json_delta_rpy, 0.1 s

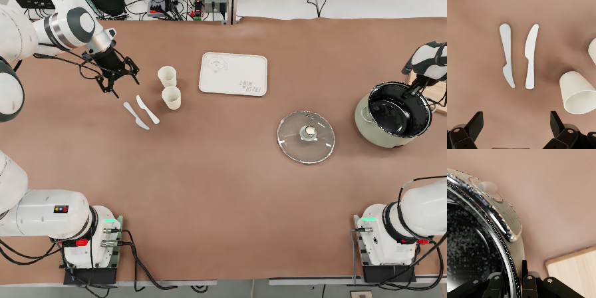R 508 -703 89, 2 1 -100, 77 -64 1, 19. L 479 416 162, -35 -30 -89, 64 -76 0, 89. Camera -93 68 1033, 36 -1 -93, -1 -100 1

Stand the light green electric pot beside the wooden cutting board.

{"right": {"position": {"x": 0.8, "y": 0.0, "z": 0.6}, "rotation": {"roll": -0.2, "pitch": 0.1, "yaw": 0.1}, "grip": 0.58}, "left": {"grip": 1.00}}
